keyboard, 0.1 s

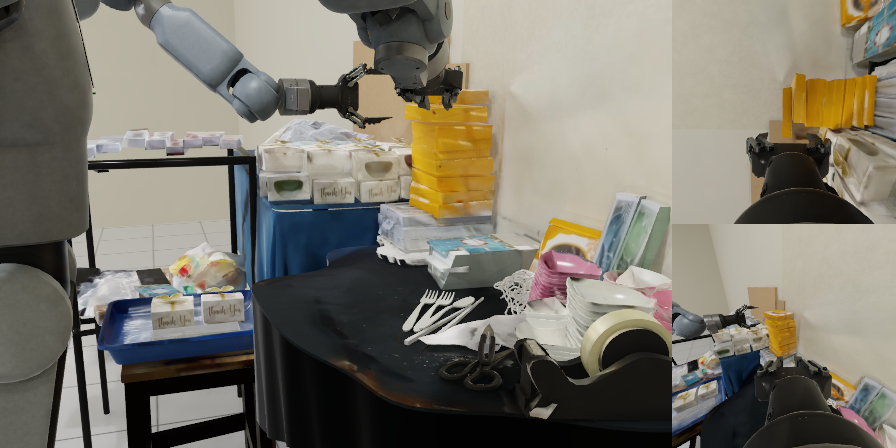R 156 50 958, 28 38 88, 95 -1 -30, 25. L 119 48 1352, 95 0 32, 0 100 0, 89. Camera 379, 0 24 97, 100 0 0

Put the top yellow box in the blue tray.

L> d11 w1 q1 x40
